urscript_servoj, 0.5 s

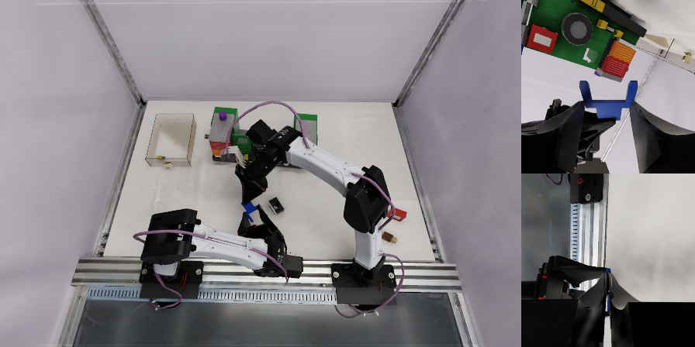R joints 47 112 100 -60 -51 -24, 183 71 183, -43 68 -59, 83 5 -55, 3. L joints -93 103 67 -67 -59 45, 148 44 146, 86 9 -51, -34 84 -42, 49. Camera -173 12 956, 50 1 -87, 2 -100 -1
servoj([0.8216, 1.9531, 1.7530, -1.0483, -0.8915, -0.4128]) # right
rq_move(246) # right
servoj([-1.6161, 1.7997, 1.1638, -1.1671, -1.0213, 0.7882]) # left
rq_move(114) # left

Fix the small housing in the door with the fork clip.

servoj([0.8213, 1.9535, 1.7479, -1.0486, -0.8948, -0.4152]) # right
rq_move(255) # right
servoj([-1.6148, 1.7996, 1.1653, -1.1686, -1.0253, 0.7871]) # left
rq_move(53) # left
